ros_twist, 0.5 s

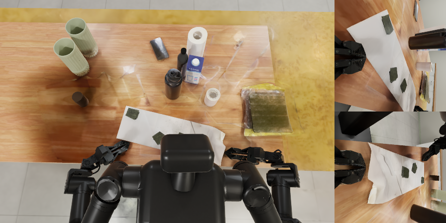R 156 -271 11, 16 81 -57, 98 -19 0, 0. L 195 273 11, 53 -67 -52, -78 -62 -1, 0. Camera 6 41 1210, 30 1 -95, 2 -100 -1

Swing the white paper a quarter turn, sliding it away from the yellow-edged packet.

right_twist: {linear: {x: -0.004, y: 0.018, z: 0.000}, angular: {x: 0.00, y: 0.01, z: 0.09}}
right_gripper: {position: 0.000}
left_twist: {linear: {x: 0.013, y: 0.014, z: 0.000}, angular: {x: 0.00, y: 0.01, z: 0.09}}
left_gripper: {position: 0.000}
